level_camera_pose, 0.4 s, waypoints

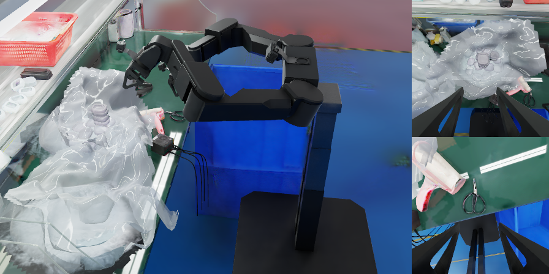R -109 985 1796, -6 100 1, 41 1 91, 72. L -261 747 1425, -64 77 9, 12 -1 99, 61. Camera 1107, 0 56 83, 100 0 0
R473746699494600501541501591072 L435687606436577509512499599061

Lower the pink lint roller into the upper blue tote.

R446749675505600495562500578074 L435687606436577509512499599062
